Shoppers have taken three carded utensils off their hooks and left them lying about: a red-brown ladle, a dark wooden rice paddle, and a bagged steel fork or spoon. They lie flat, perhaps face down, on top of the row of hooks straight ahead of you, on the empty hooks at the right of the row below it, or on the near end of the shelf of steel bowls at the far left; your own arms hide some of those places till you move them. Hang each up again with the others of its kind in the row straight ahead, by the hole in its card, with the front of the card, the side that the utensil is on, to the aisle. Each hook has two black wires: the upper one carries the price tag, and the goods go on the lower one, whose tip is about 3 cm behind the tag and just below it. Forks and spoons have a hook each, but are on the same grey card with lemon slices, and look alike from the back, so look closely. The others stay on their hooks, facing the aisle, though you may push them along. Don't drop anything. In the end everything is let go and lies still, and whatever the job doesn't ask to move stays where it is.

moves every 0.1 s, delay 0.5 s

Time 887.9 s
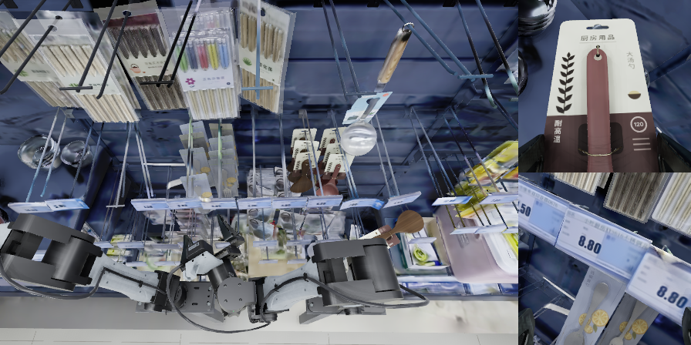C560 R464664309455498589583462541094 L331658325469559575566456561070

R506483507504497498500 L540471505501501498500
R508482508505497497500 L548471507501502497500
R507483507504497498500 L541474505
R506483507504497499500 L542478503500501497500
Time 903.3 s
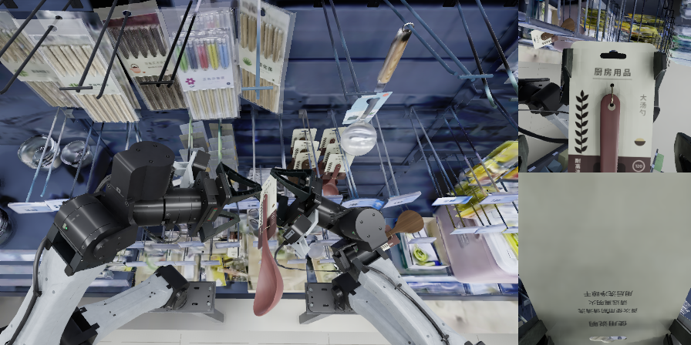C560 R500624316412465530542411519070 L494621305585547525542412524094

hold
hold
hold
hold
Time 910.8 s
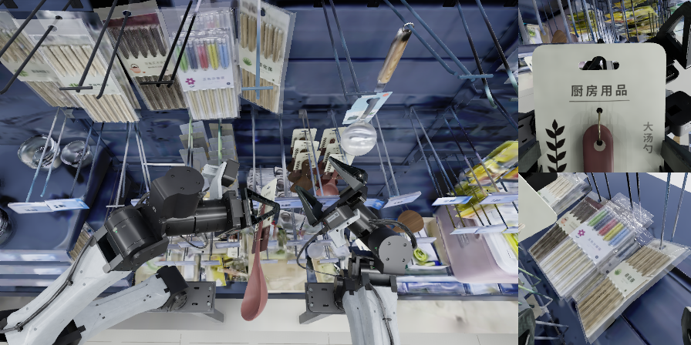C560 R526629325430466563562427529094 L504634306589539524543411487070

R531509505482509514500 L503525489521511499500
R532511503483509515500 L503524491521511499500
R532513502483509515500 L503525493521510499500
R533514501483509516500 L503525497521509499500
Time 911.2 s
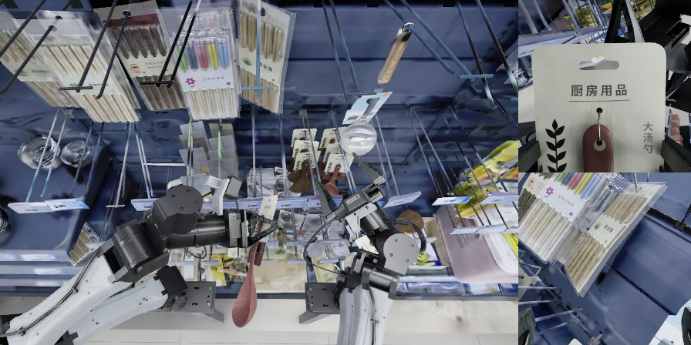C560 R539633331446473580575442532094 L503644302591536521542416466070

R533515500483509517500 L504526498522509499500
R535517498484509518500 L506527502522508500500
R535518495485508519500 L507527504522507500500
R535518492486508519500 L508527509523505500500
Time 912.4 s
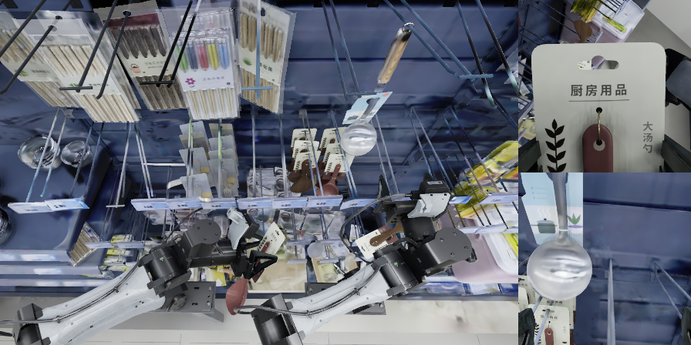C560 R579643332497501600600493503094 L506679300591538517536449422070

R519503487499503513500 L510504514516498500500
R520504485500504515500 L513499515518497499500
R515502487501503511500 L511495513515497499500
R517506487501503513500 L513495514515496499500
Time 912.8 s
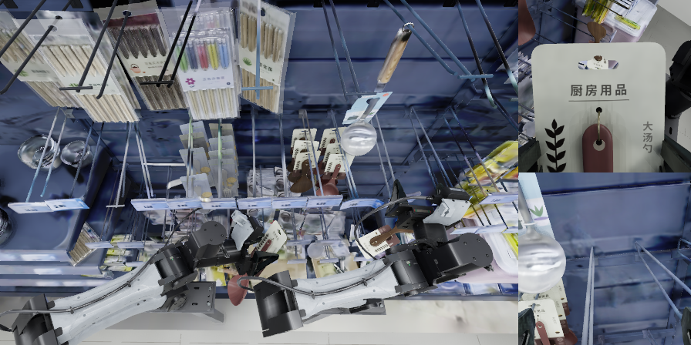C560 R588646328507506600599509492094 L507686304589540523539461417070

R518508486501503514500 L515492516516495499500
R513504489501502510500 L513491513514496498500
R515510488501502512500 L515492515514494499500
R515516488501503514500 L517486517515493498500
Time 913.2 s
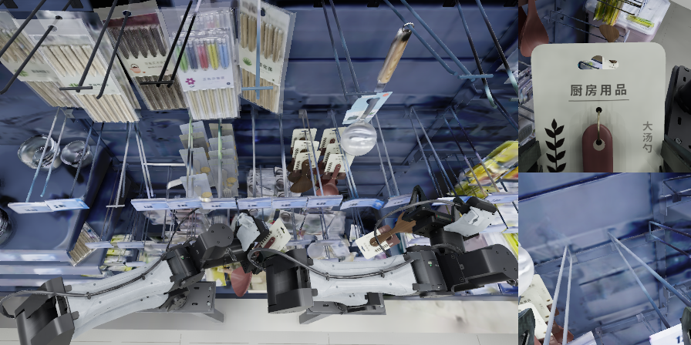C560 R599648323517511598595524481094 L510691307587541529541473413070

R513510490501502510500 L516485515513494497500
R513518490501502512500 L519482517513492497500
R513524491500502514500 L522477520514491495500
R511520491500502511500 L522479518512492496500
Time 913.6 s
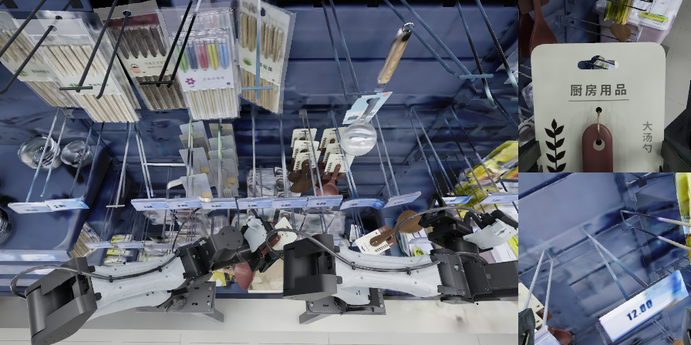C560 R607652318522516596588539473094 L513694310584541535544484412070

R511525492499501512500 L521480519512490496500
R510528493498500512500 L522480518513490496500
R509527494498500512500 L521482517512490497500
R507531496498499512500 L521483517511489497500
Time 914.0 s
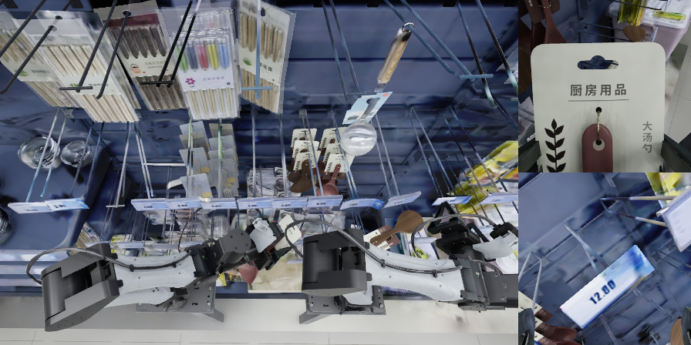C560 R613659315524521595579553468094 L517695313581540543549494413070

R505533496497498512500 L522482518511488496500
R505533497498498512500 L522484516511489496500
R504535498497498513500 L522486515511488496500
R502536499497497513500 L522486514510488496500
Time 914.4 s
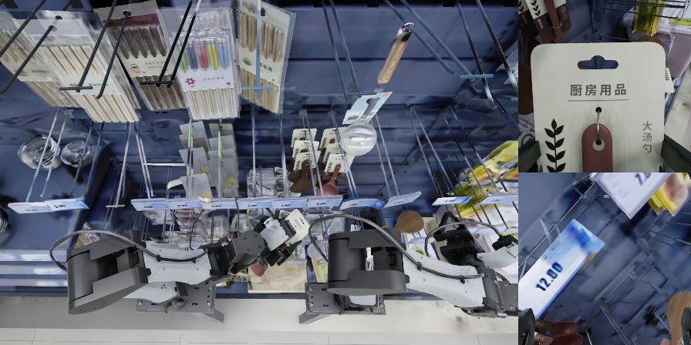C560 R618670312523528593567565464094 L523694317578536552554503416070

R501536500497496513500 L522485514510488496500
R500537501497496513500 L522486513510488495500
R498538503497495513500 L522488511510487495500
R498537504497495512500 L521490510509487496500
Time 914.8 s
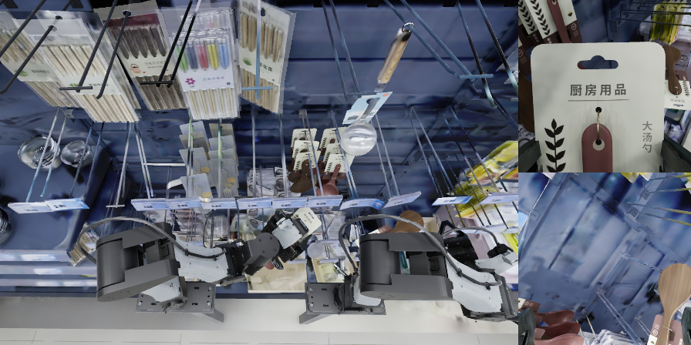C560 R620681311519535592557572461094 L528692320573532560560510421070

R498539504497495513500 L523490507508487496500
R498539504498495513500 L523490507508487495500
R497537504499495513500 L523493505507488495500
R496538505499495514500 L522496503507488496500
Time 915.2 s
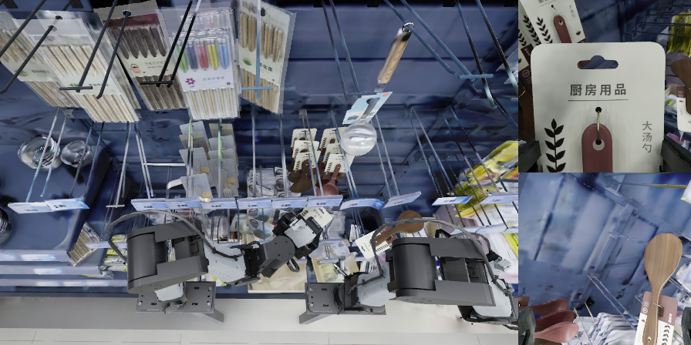C560 R621696309511544589543579456094 L536691323567525570568516429070

R495535506499495513500 L520496502506489496500
R494532507500495512500 L518495501506490496500
R494525507501496510500 L513496501505491496500
R494519507501497509500 L510497500504492497500
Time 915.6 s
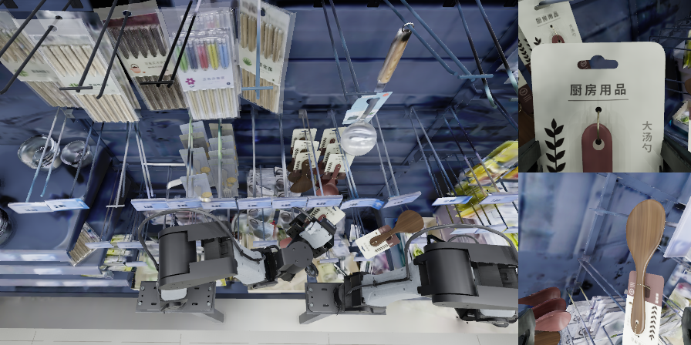C560 R620710310500550587531582452094 L544690325561517578575519437070

R494515508502497508500 L509498500503493498500
R494512508502498507500 L509499499502494498500
R494511508502498507500 L508500499502495499500
R493508507503499507500 L506502499502496500500
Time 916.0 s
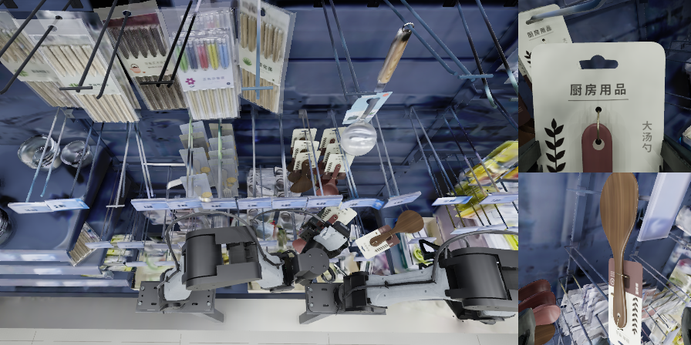C560 R619723310489553584521584450094 L552689325555510583581519444070

R494507507503499507500 L506503499502496500500
R494507507503499507500 L506502499502496500500
R493507507503499507500 L507502498502497500500
R493506507503499506500 L506502498501497501500
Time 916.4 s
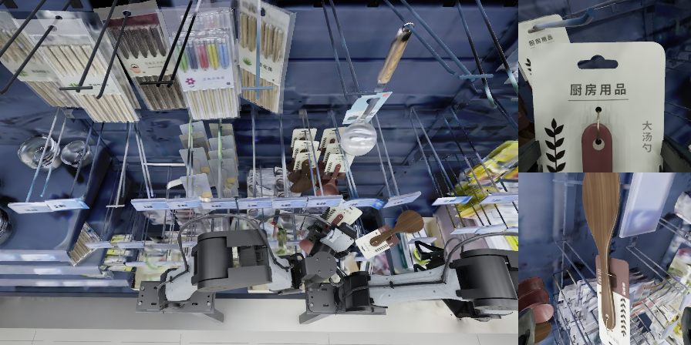C560 R619729311484554582518584448094 L555688325551506586584518449070

R493503506503499505500 L504502499
R494500506503499504500 L503503499
R495498506504499504500 L502505499
R494498506504499504500 L502505499
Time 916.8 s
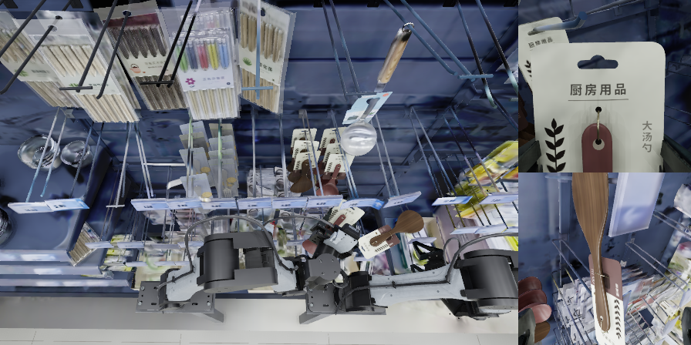C560 R619732311482554582515584448094 L556688325548503588586517452070

R493498506504499504500 L503505499
R492498506504499504500 L503505499
R492498505504500504500 L501505499
R495496504504500503500 L500504500
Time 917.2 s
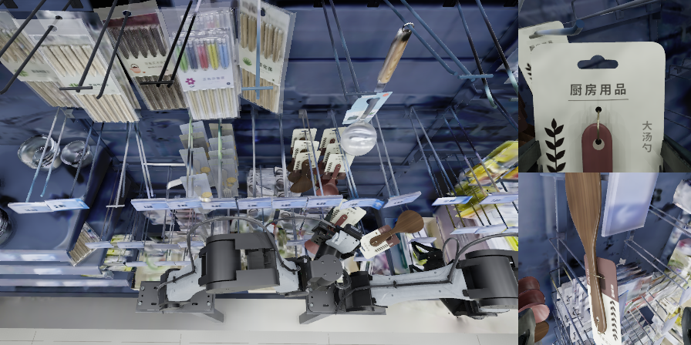C560 R618733312480555581514584447094 L557687325547502588587516453070

R497496503503500502500 L500502500
R498496502
R500498501
hold
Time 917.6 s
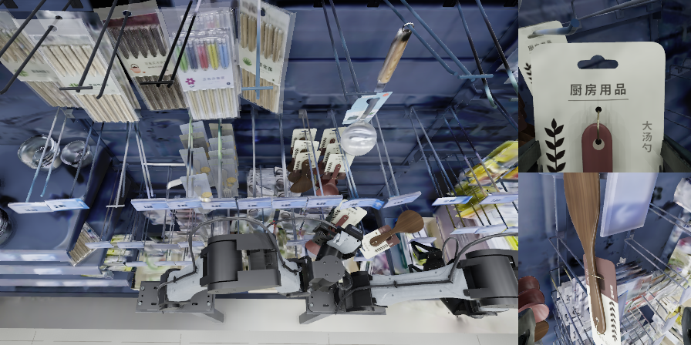C560 R618734312479554581514584447094 L557688325546503589587517454070

hold
hold
hold
hold
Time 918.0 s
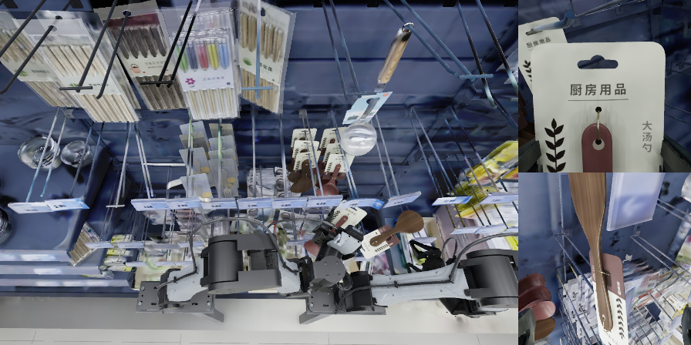C560 R617733313478552582511585449094 L557689324546503589587519454070

L500494502500502500500
L499488504500503500500
L497481507500503499500
L495473509500503498500
L494473508500502497500
L495479506500502497500
L496488503
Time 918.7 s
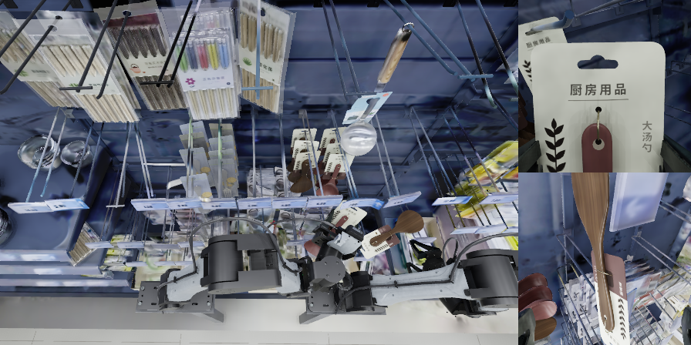C560 R617733313478551583512586450094 L557689324546504589587519454070

L496493502
L496492502
L496491503
L497490503
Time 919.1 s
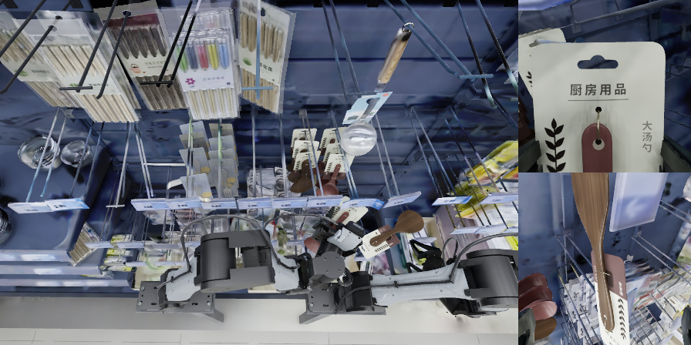C560 R617733313478551583512586450094 L557685326547503588586519453070

L499492502
L500496500
hold
hold
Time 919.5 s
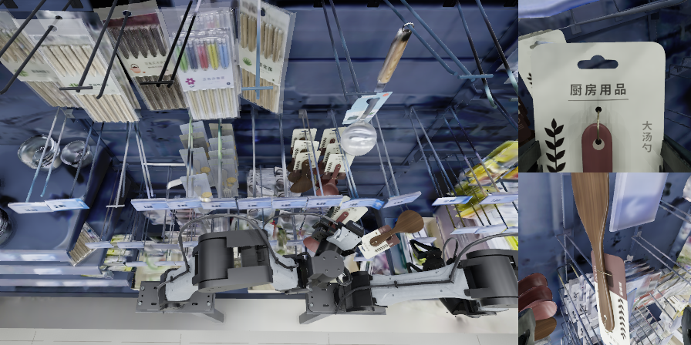C560 R617733313478551583512586450094 L557685326548504588586519452070

hold
L501501503
L502501505501499500500
L502501506
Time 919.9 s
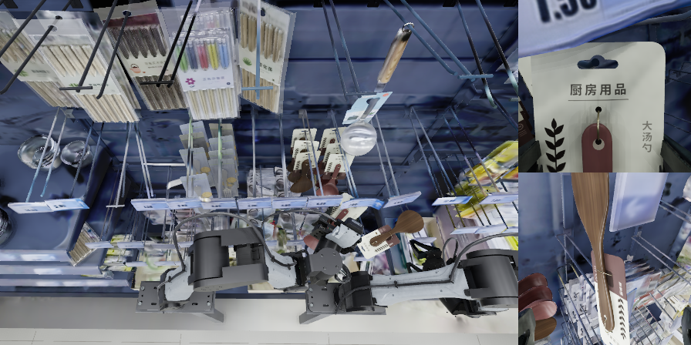C560 R617733313478551583512586450094 L556682326549503587586518451070

L502501505
L503501502
L504501501
L504501501
L504501501
L503503501
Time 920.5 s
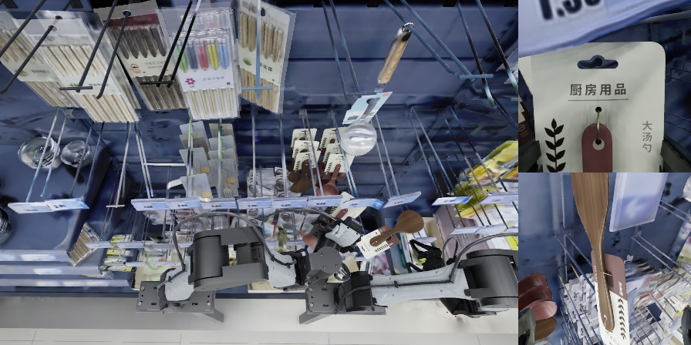C560 R617733313478551583512586450094 L556682327548503587586519452070

L501505501
L500505501
hold
hold
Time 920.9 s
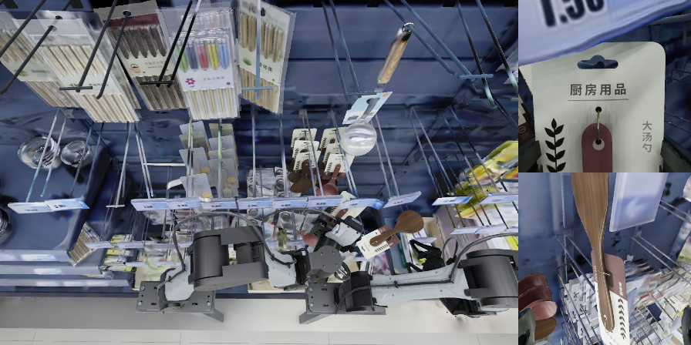C560 R617733313478551583512586450094 L556682328548502588586518452070

hold
L501500502499499500500
L502501505500498499500
L503502507
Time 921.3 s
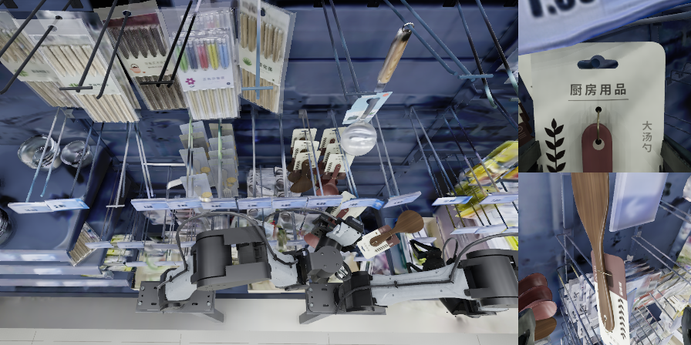C560 R617733313478551583512586450094 L557683328548502588586518452070

L503505508
L500503508500498500500
L498501507500497500500
L498501505
L497500506502496500500
L497500507505494499500
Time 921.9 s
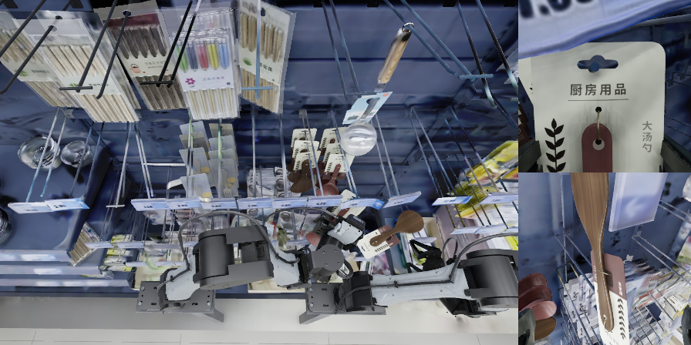C560 R617733313478551583512586450094 L557683329547502588587518453070

L497500507505493499500
L498501506504494499500
L499501506504495499500
L500502506503495498500
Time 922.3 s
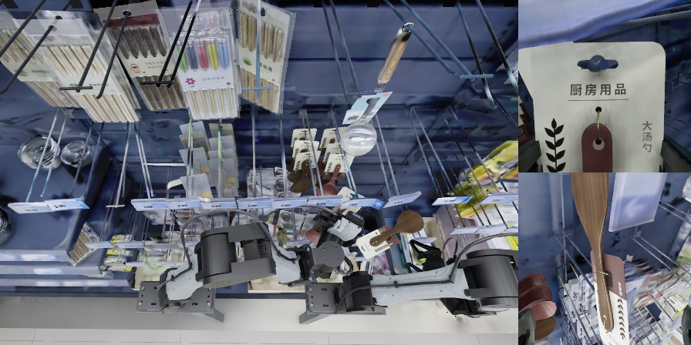C560 R617733313478552583512586450094 L557683332546502589588518455070

L500502504502496499500
L499502502
L498501501
hold
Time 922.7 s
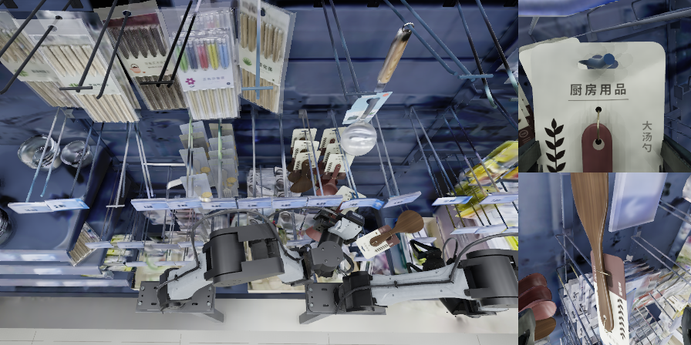C560 R617733313478552583512586450094 L557684333542498591590518460070

hold
hold
hold
hold
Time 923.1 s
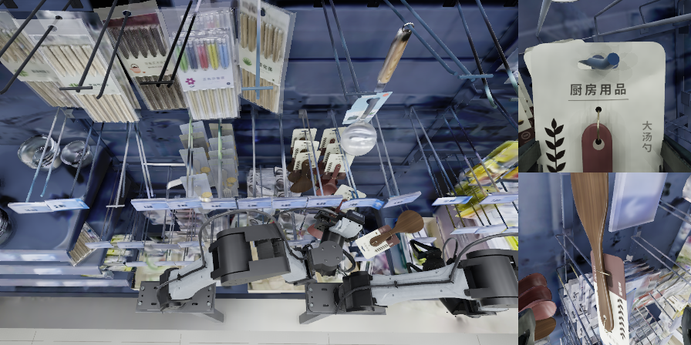C560 R617733313478552583512586450094 L557684335538494592592517464070

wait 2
R500500500500500500495 L503502498500503501526
R500500500500500500495 L507503496499505501526
R500500500500500500491 L506503497499504501515
R500500500500500500491 L504503498500503501500
R500500500500500500491 L500506489500503501500
R500500500500500500491 L496510480500503502500
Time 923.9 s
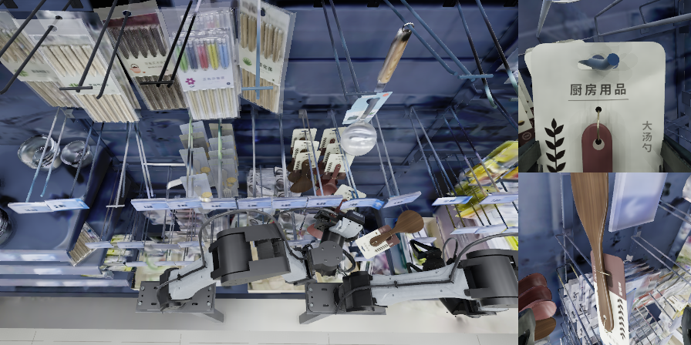C560 R617733313478552583512586450093 L557684335538494592592518464075

R500499500500500500491 L485512484499506509500
R500500500500500500491 L475513490498508517500
R500500500500500500491 L465507496498509522500
R500500500500500500491 L463493497497510521500
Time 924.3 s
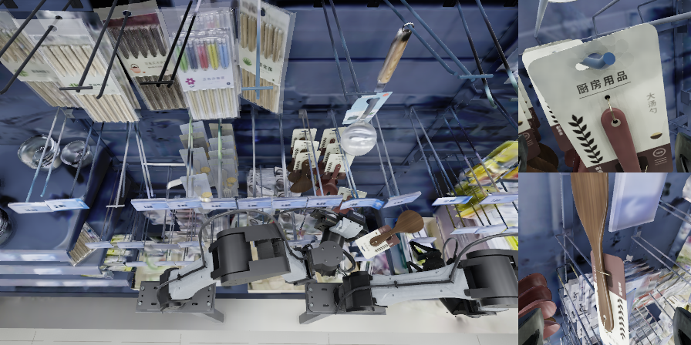C560 R617733313478552583512586450081 L558684335538494592591518463095

R500500500500500500491 L475490498498508514500
R500500500500500500491 L478499490498509517500
R500499500500500500491 L477509482497510522500
R500500500500500500491 L473511473498512527500
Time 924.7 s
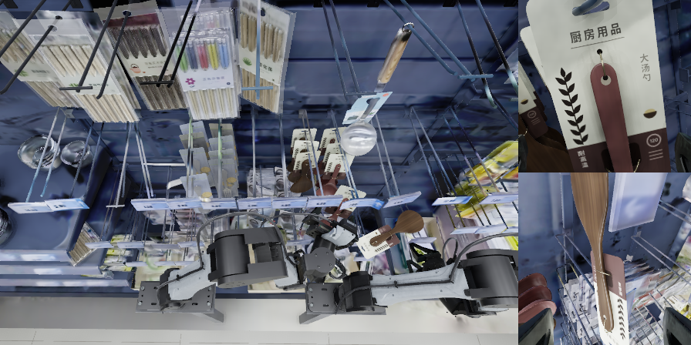C560 R617733313478552583512586450070 L553690331542499591588526460095

R500500500500500500491 L474503469498512527500
R500500500500500500492 L480499461499514526500
R500500500500500500495 L480501458500515528500
L478502458501516529500
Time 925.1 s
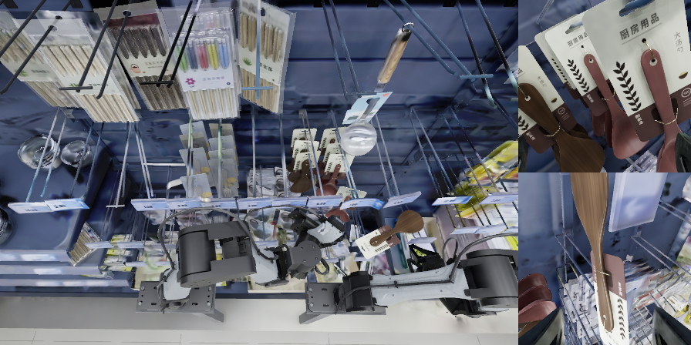C560 R617733313478552583512586450055 L542688331547510588579540453095

L477503460501516530500
L474502461502516530500
L473499462502516529500
L473494463502517527500
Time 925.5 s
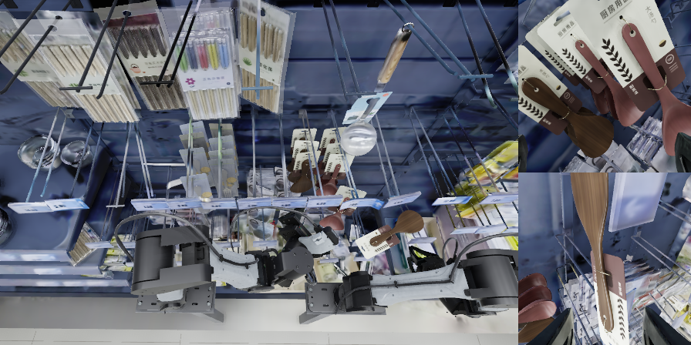C560 R617733313478552583512586450044 L537686323552521583565553446095

L472491465502517526500
L468491466503517525500
L465492467503517526500
L462492469503517525500
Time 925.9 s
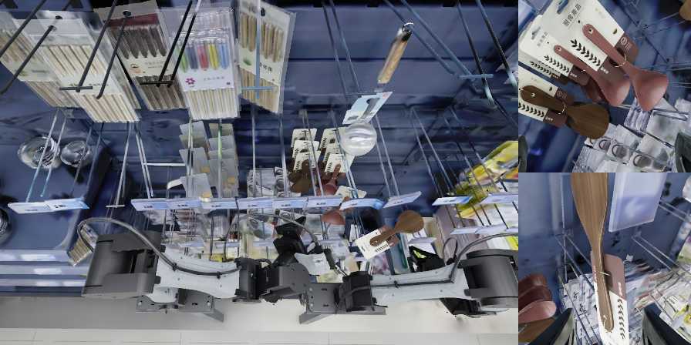C560 R617733313478552583512586450043 L532682309559535573539567437095

L460490471503517525500
L458490472503518524500
L456490474504518524500
L453490476504518524500
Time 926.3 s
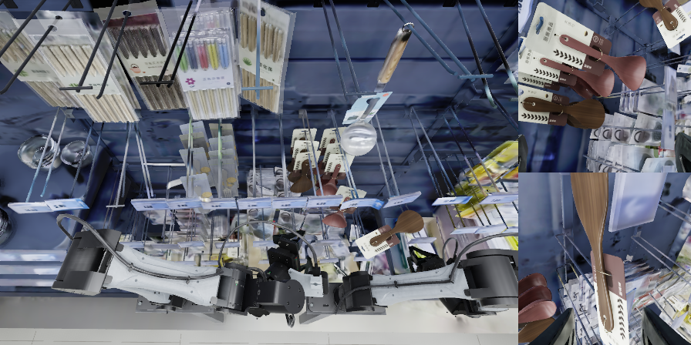C560 R617733313478552583512586450043 L526677297562546563512574434095

L453491479504517523500
L462495488503512518500
L464497492503510517500
L467497494503509515500
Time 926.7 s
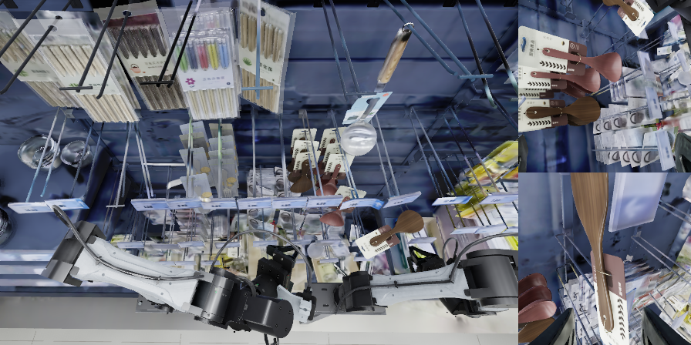C560 R617733313478552583512586450043 L519671286563557552485575436095

L469493492502509513500
L472493494501508511500
L476494496500506508500
L480495497500505506500
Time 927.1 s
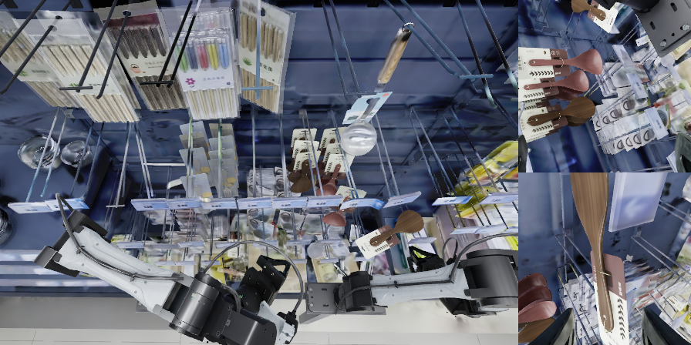C560 R617733313478552583512586450043 L510667278560567544462572442095

L482495497500504505500
L484494497499504504500
L485493497499504503500
L486493497499503503500
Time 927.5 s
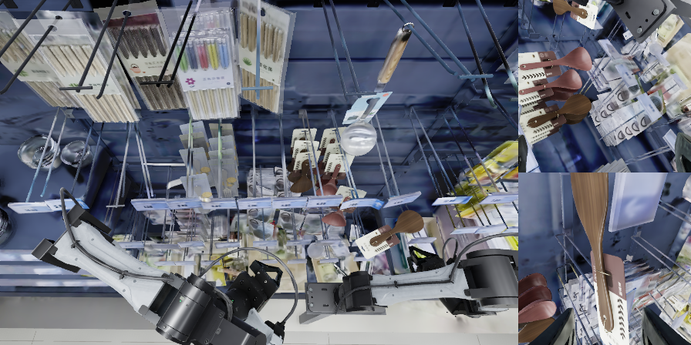C560 R617733313478552583512586450043 L504665274557572540450568447095

L487494498499503502500
L489496500
L490499502
L491499502
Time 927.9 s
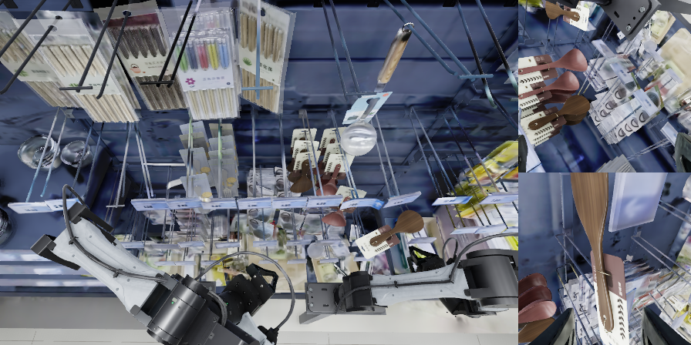C560 R617733313478552583512586450043 L501663273556574537444566450095

L491499502
L491499502
L493499502
L495499501
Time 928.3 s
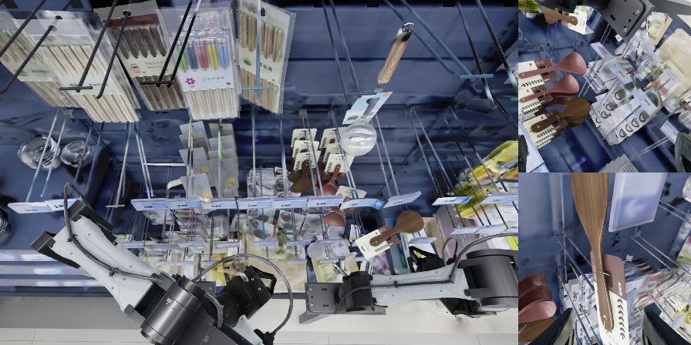C560 R617733313478552583512586450043 L500662271556575536442566452095

L498500500
hold
hold
hold
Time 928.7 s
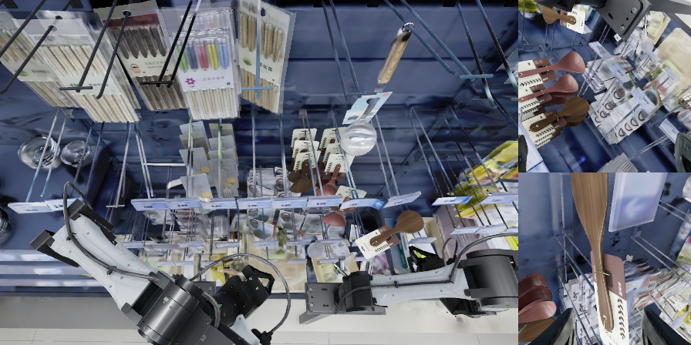C560 R617733313478552583512586450043 L499662271556575535441565452095

hold
hold
hold
R500503506508500500500
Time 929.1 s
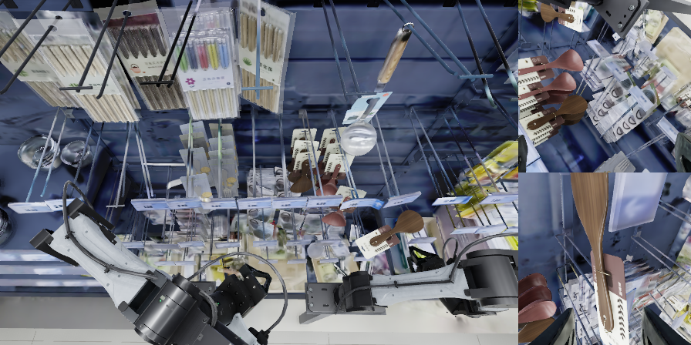C560 R617733313478552583512586450043 L498661272555576535441565451095

R499506511515500500500
R498510514520500501500
R496509514522500502500
R498508514521501503500
R499507514521502504500
R496502517518502504500
R494498519515502505500
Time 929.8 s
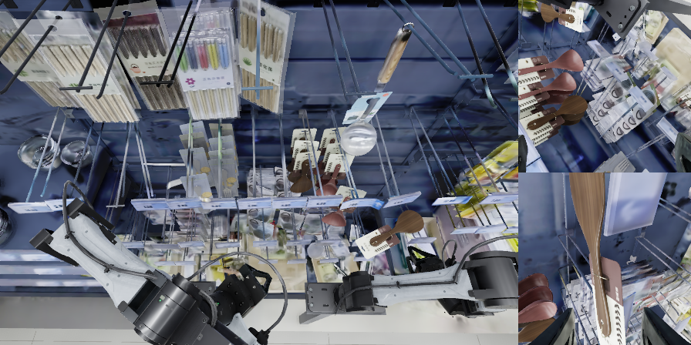C560 R617736314477546585510589455043 L498661272555576535441565451095

R493493519512501504500
R497492513509502503500
R498493510508502503500
R498494509507502504500
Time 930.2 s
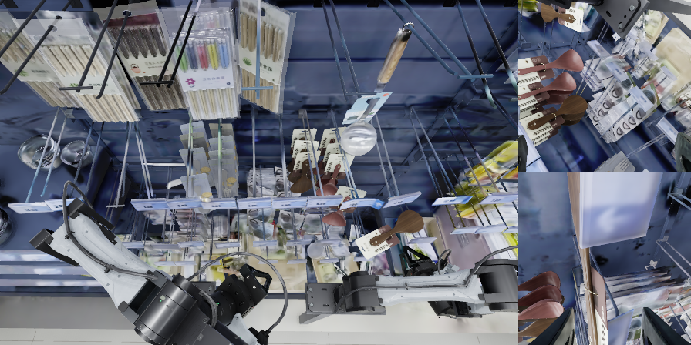C560 R616743318474530592507595471043 L498661272555576535441565451095

R497496510507502504500
R495496510506501505500
R495496510506502505500
R496496509505502504500
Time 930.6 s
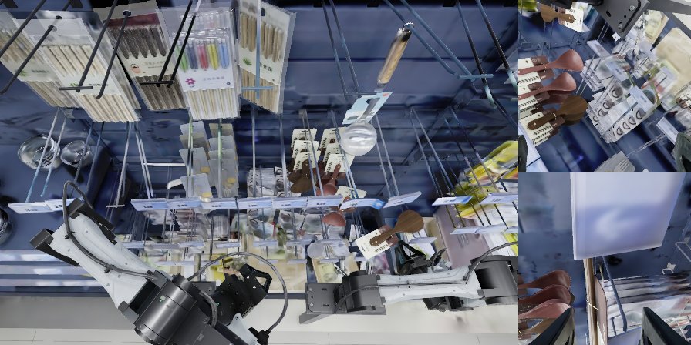C560 R614744322473520594504598480043 L498661272555576535441565451095

R497495506504502504500
R498495503503502503500
R499495501503502503500
R498496501502502503500
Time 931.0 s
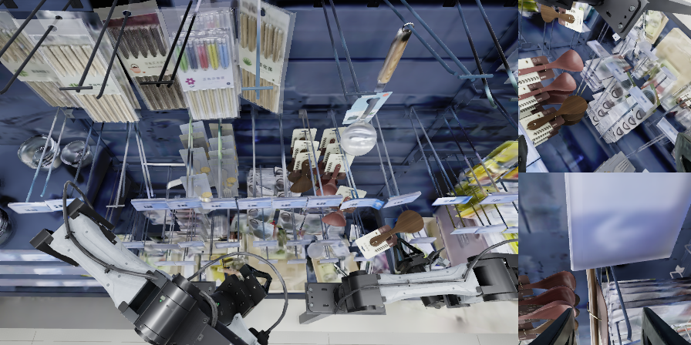C560 R614744325472515595503599485043 L498661272555576535441565451095

R498496501502501503500
R497496501502501503500
R497496501501501503500
R498497500
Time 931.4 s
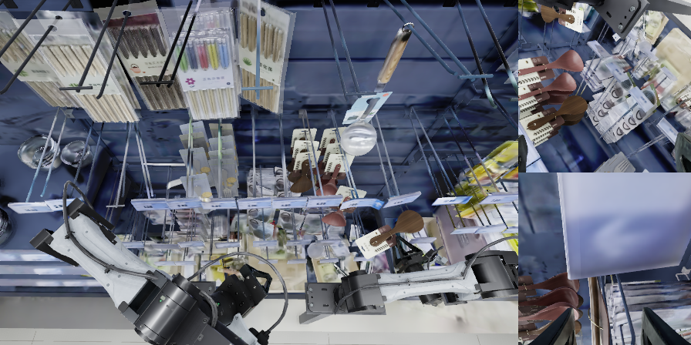C560 R613744327472513595502599487043 L498661271555576535442565451095

R499498500
hold
hold
R500499500500500500494
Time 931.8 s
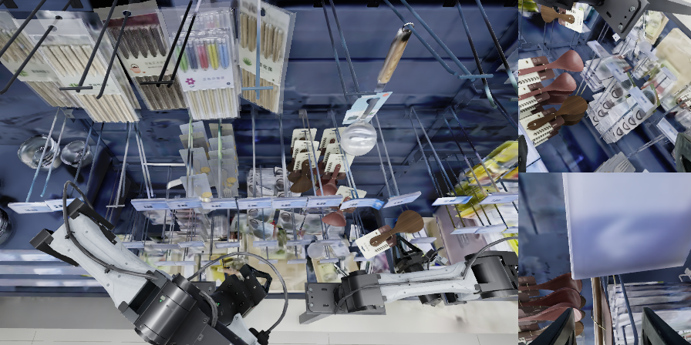C560 R613744327473511596500599489043 L498661271555576535442565451095

R500499500500500500494
R500499500500500500488
R500500500500500500488
R501500500500500499488
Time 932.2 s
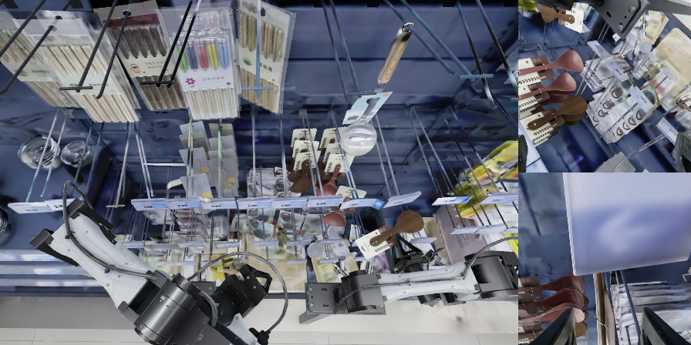C560 R613744327473510596499599489043 L498661271555576535442565451095

R501500500500500499488
R501500500500500499488
R501500500500500499489
R501500500500500499492
